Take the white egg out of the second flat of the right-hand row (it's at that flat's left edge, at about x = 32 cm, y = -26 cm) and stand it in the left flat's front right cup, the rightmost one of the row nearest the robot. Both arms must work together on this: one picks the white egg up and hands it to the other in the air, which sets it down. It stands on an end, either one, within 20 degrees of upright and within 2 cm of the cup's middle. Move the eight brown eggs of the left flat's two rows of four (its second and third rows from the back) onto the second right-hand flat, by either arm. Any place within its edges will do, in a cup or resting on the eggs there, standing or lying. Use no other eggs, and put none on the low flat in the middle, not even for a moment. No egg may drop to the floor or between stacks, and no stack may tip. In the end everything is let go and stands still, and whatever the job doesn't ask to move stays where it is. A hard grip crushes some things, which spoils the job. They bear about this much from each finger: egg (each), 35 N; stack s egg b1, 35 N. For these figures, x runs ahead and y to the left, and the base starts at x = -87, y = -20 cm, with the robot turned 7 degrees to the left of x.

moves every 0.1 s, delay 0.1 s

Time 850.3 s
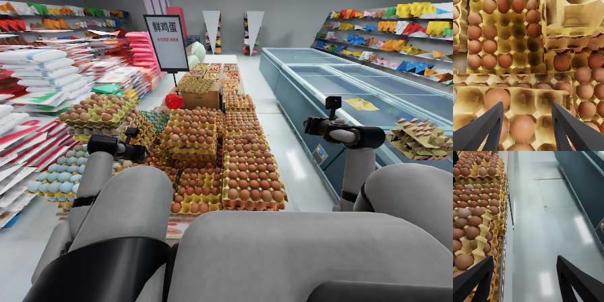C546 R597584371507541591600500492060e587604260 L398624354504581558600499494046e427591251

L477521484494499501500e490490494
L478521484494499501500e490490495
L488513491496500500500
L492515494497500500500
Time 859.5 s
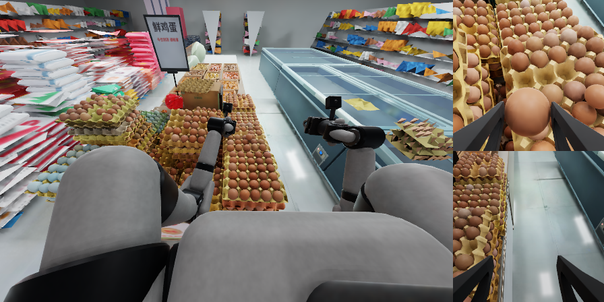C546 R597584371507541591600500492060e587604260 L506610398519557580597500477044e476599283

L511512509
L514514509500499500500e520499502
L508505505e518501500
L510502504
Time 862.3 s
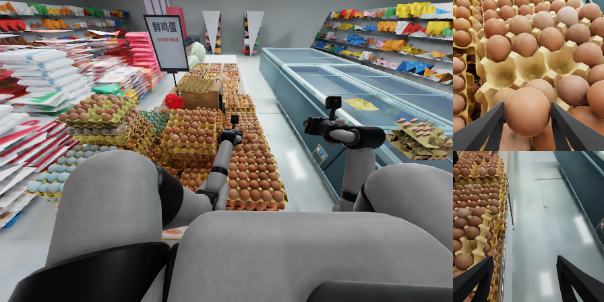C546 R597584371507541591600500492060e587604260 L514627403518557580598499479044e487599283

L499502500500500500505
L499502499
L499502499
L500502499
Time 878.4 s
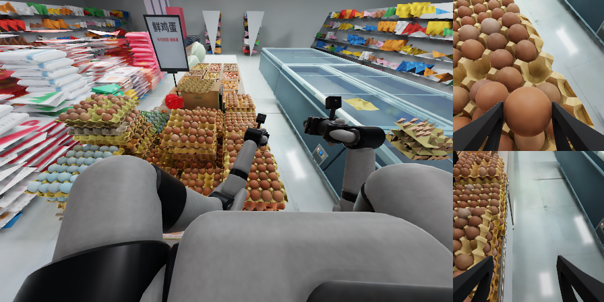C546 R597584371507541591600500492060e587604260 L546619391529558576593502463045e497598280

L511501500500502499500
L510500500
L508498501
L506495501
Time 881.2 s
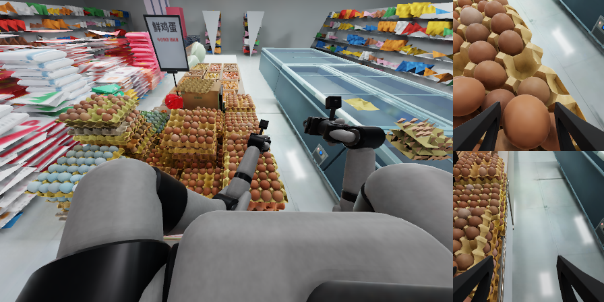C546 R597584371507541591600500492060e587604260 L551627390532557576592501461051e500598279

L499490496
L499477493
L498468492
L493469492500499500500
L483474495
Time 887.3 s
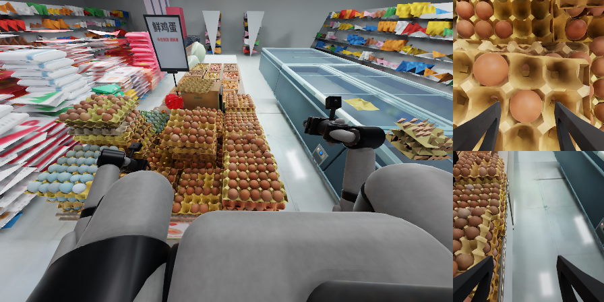C546 R597584371507541591600500492060e587604260 L397639345503587549600499496051e430595247

L498512497498499501500
L498511497
L497510498
L497509498
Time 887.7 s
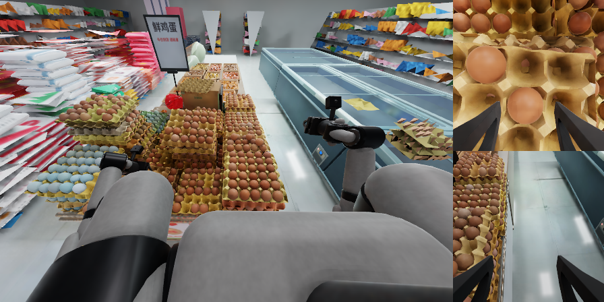C546 R597584371507541591600500492060e587604260 L396643344503588548600499496051e430596247

L498507498
L499504499
L499504499
L499504499
L498503499
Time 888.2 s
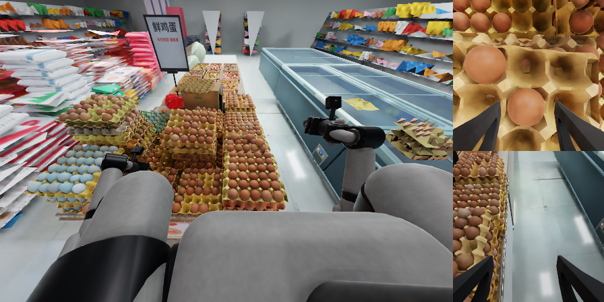C546 R597584371507541591600500492060e587604260 L396645344502588548600499496051e431596247

L498503499
L499502499
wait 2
L499504499
L499507498
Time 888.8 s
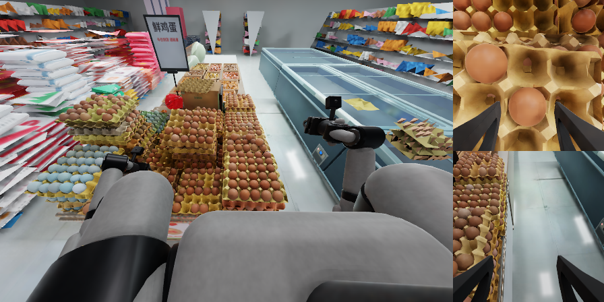C546 R597584371507541591600500492060e587604260 L396645344502588547600500496051e431596247

L500509497
L501507497
L501507499
L500507500
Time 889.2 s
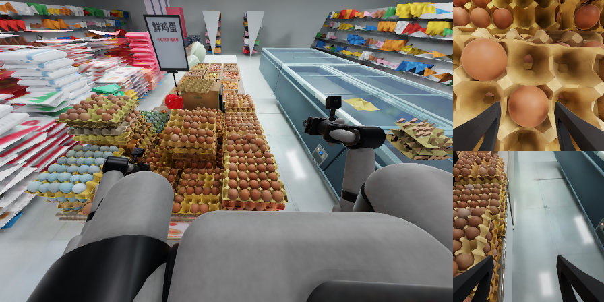C546 R597584371507541591600500492060e587604260 L396648344502588547600500497051e432597246

L500506500
L500505500
L500505500
L501506500
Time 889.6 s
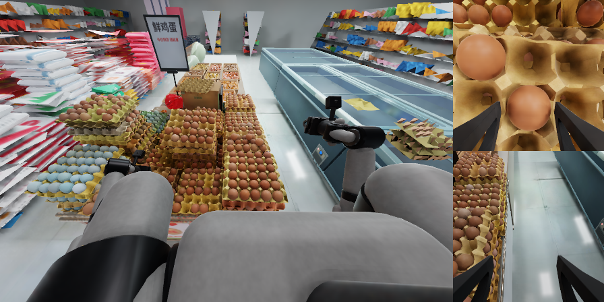C546 R597584371507541591600500492060e587604260 L396650343502588547600500497051e432598246

L500504501
L500502501500500500495
L501502500500500499495
L502502499500500499492
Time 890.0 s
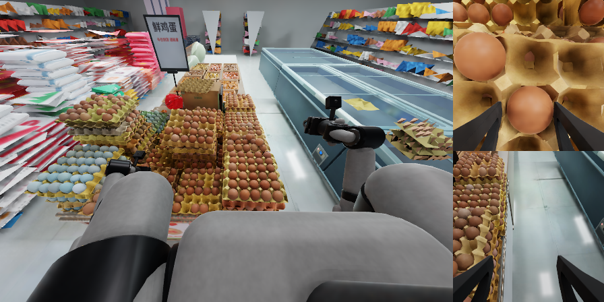C546 R597584371507541591600500492060e587604260 L395651343501588547600501497048e433598247

L502501500500500499492
L502501500500500499495
L501502499499500499492
L501501499499500499495
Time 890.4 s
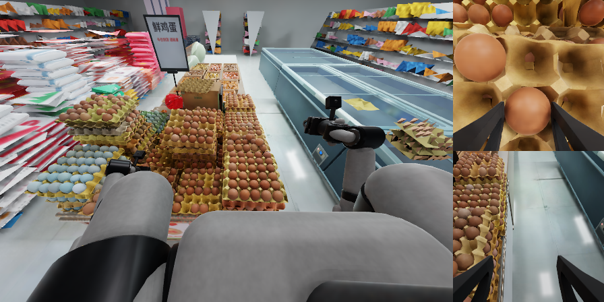C546 R597584371507541591600500492060e587604260 L395651344501588547600501497044e433598247

L501501499500500500495
L500501499500500500495
L500501499500500500506
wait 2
L500488499
L500475500
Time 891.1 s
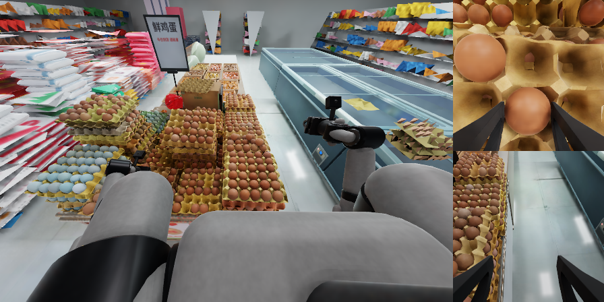C546 R597584371507541591600500492060e587604260 L395651344501588547600500497043e432598247

L500465501
L500460504
L504461508502501500500
L508462512504501500500
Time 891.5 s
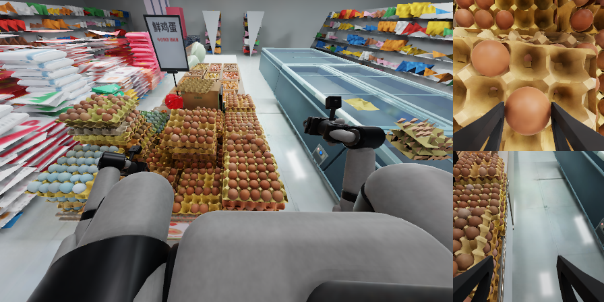C546 R597584371507541591600500492060e587604260 L396640343502589546600500497044e430596246

L513464518506502500500
L515467521508502500500
L518470522508502499500
L519471522508502499500
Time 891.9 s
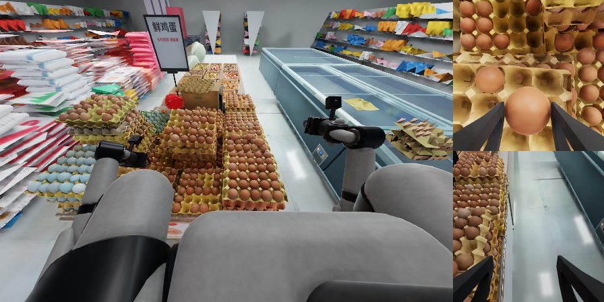C546 R597584371507541591600500492060e587604260 L401628349503585552600500495044e429594248

L518470523508501500500
L520471523508502500500
L520472523508502499500
L520472522508502499500
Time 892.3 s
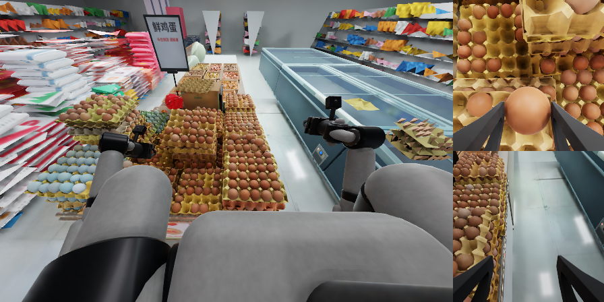C546 R597584371507541591600500492060e587604260 L409619357505580560600499492044e431595253

L522472522508502499500
L524473521508502500500
L526475520507501500500
L526476520507501500500
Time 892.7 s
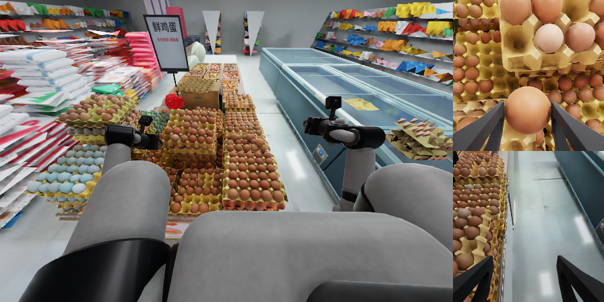C546 R597584371507541591600500492060e587604260 L418610364508573567599499489044e435596258

L527477519507502500500
L526478518507502500500e506500513
L527481517506501500500e507500513
L530482516505502500500
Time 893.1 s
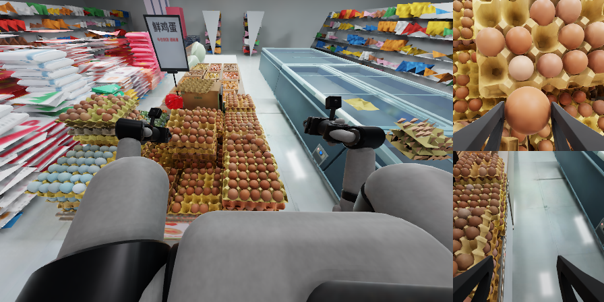C546 R597584371507541591600500492060e587604260 L429604371510568572599499487044e439598263

L533483515505502500500
L532484514505501499500
L532487513504501500500
L531488512504501500500
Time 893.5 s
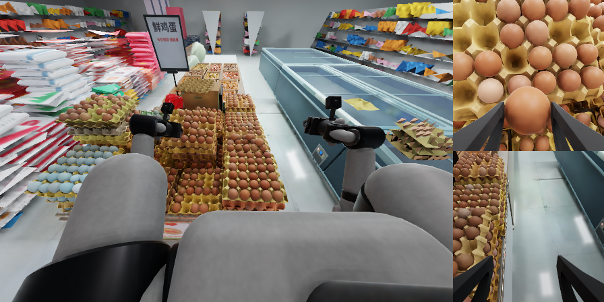C546 R597584371507541591600500492060e587604260 L443600376514564575599498483044e444599267

L531488512504502500500
L531489512504501500500
L531489512504501500500
L532489511504501500500e511498511
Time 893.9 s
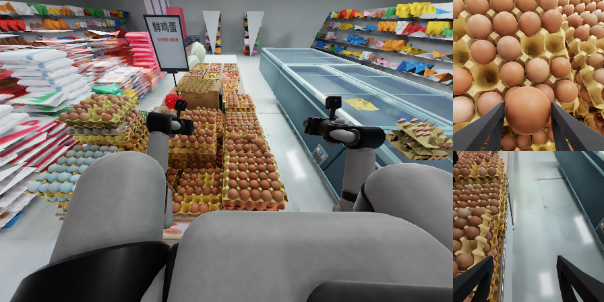C546 R597584371507541591600500492060e587604260 L457599380516562577598498480044e450600272

L530488512504501501500e509497512
L533488513504502500500
L532490513504501500500
L531490513504501500500
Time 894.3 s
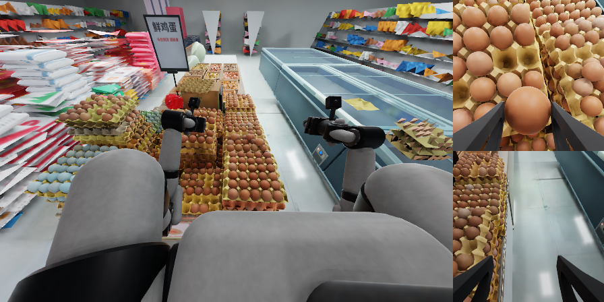C546 R597584371507541591600500492060e587604260 L471597383519559578597499478044e456600275

L532493512504501500500
L531494511504501500500
L532498510503501500500
L531499510
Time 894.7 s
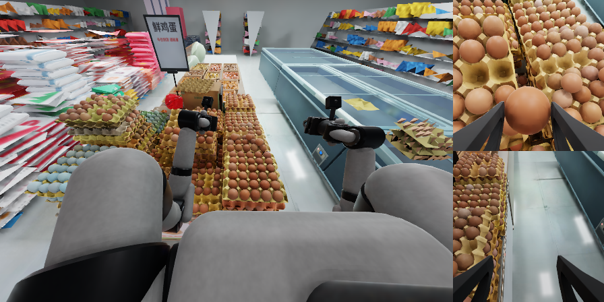C546 R597584371507541591600500492060e587604260 L485597387521557579597499475044e463601278

L532501509503500500500
L532503508e515500504
L529508506
L530512505501501500500
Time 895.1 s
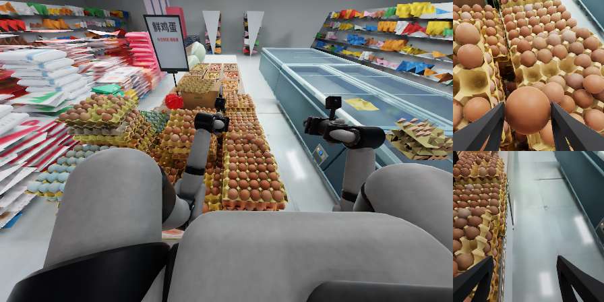C546 R597584371507541591600500492060e587604260 L498599389521556580597500475044e470601279

L530513504
L527514504e524503498
L526517503500499500500e526504496
L528518502
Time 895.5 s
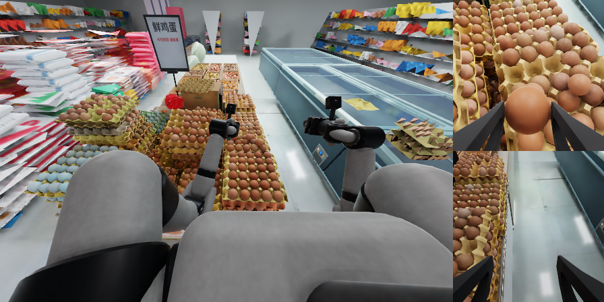C546 R597584371507541591600500492060e587604260 L510607390521556580597501474044e477602279

L517509501
L512508501500500501500
L512508503
L516509502e520501496
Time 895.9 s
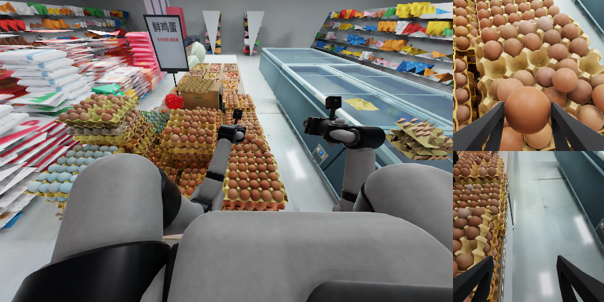C546 R597584371507541591600500492060e587604260 L518613390523557579596499473043e483603277

L508503503e519502495
L509504501
L509503502
L509502502
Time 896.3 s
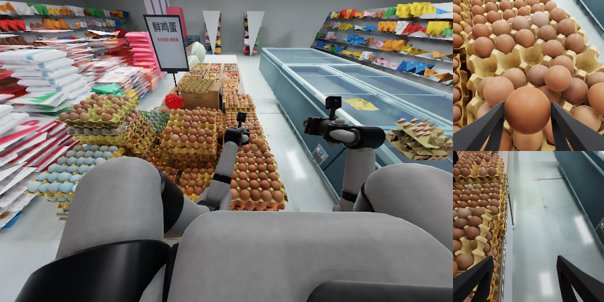C546 R597584371507541591600500492060e587604260 L522617390522557579596500473043e488603276

L506503502
L505502502500499501500
L504501502e512499498
L505500502e512500497
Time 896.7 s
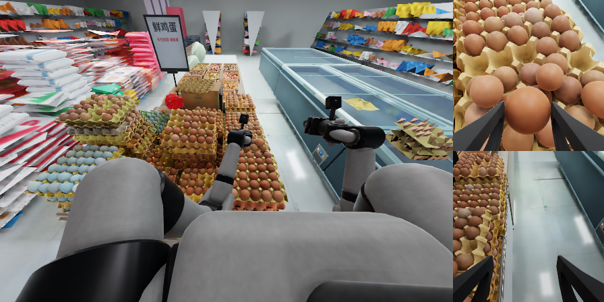C546 R597584371507541591600500492060e587604260 L525619390522558579596500474043e490603276

L507502501
L505500502
L501497502
L499495502
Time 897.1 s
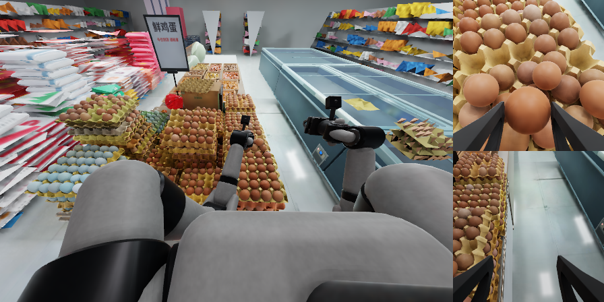C546 R597584371507541591600500492060e587604260 L527621390521558578597500474043e493603275

L500496502
L500497502
L500497502
L500497502
L500498501
hold
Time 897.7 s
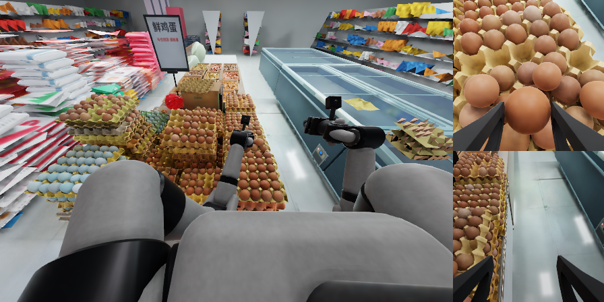C546 R597584371507541591600500492060e587604260 L527620390521558579597500474043e493603275

hold
L498507501
L496514500
L496518499
L495520499
L497516499
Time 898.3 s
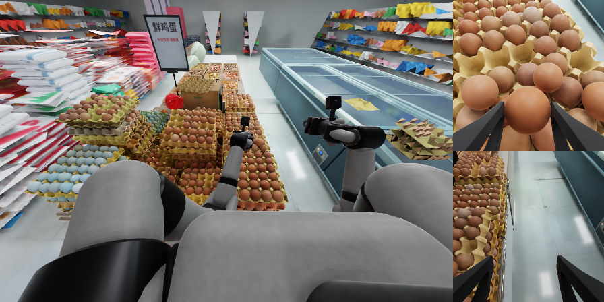C546 R597584371507541591600500492060e587604260 L527623391522556580596500474043e492604274

L498510499
L498506500499500500514
L497505500499500500506e504501497
L497504500e505501497
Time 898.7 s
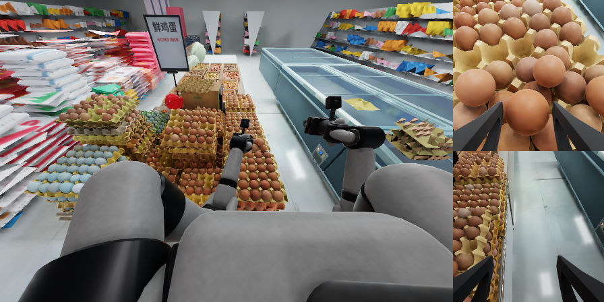C546 R597584371507541591600500492060e587604260 L527626390522557579596500473049e492604274

L498504499
L499502499
L498502499
L499502499
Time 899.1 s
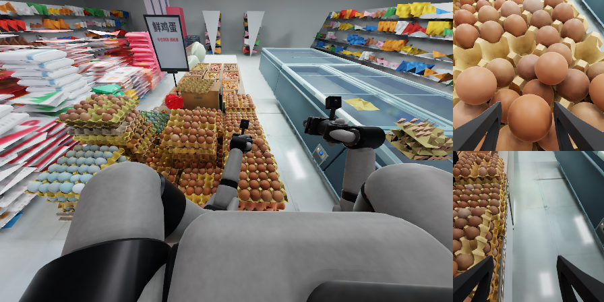C546 R597584371507541591600500492060e587604260 L526627390522557579596501473049e493604273

L499492497
L499483495
L501475493
L503474492
L502473490501498500539
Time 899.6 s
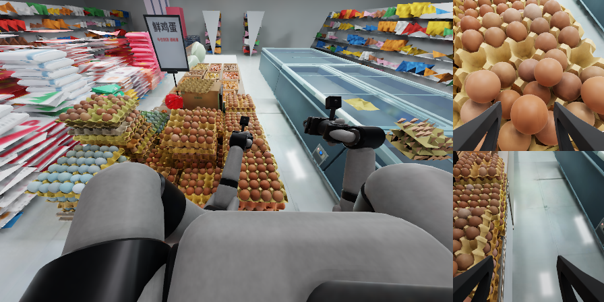C546 R597584371507541591600500492060e587604260 L526620388522558579596499473049e494604273

L502473489501497500539
L502476486500496501526
L501479484499495501507
L501488489499497500500
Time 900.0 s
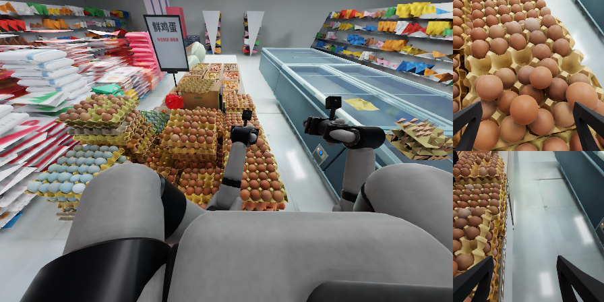C546 R597584371507541591600500492060e587604260 L527609384519557580597500477087e495604272

L499497496e508500497
L498503499e505500497
L501502498
L502500499
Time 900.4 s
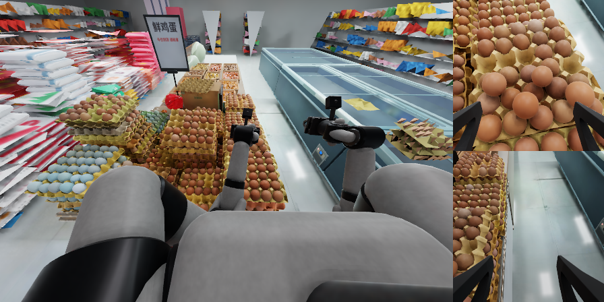C546 R597584371507541591600500492060e587604260 L526607382517557581598501480087e498604271

L502501499
L502500499
hold
hold
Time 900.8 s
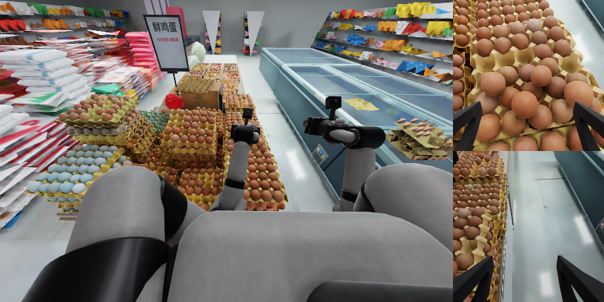C546 R597584371507541591600500492060e587604260 L526607382517557580598500479087e498604271

hold
hold
hold
hold
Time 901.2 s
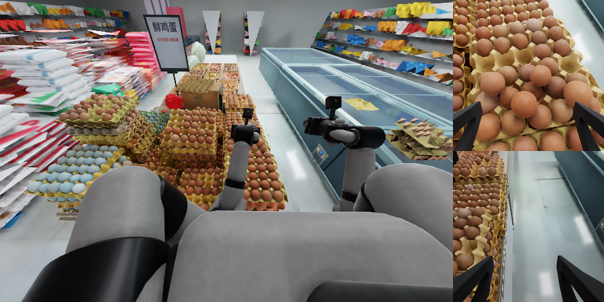C546 R597584371507541591600500492060e587604260 L526607382517557580598500479087e498604271

hold
hold
hold
hold
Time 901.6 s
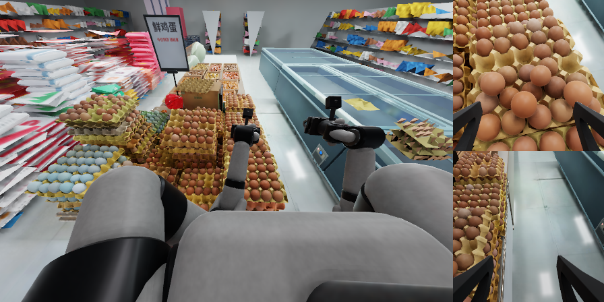C546 R597584371507541591600500492060e587604260 L527607382517557580598500479087e498604271

hold
hold
hold
hold
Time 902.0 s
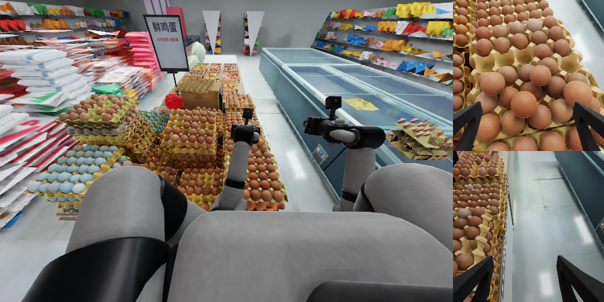C546 R597584371507541591600500492060e587604260 L527607382517557580598500479087e498604271

done
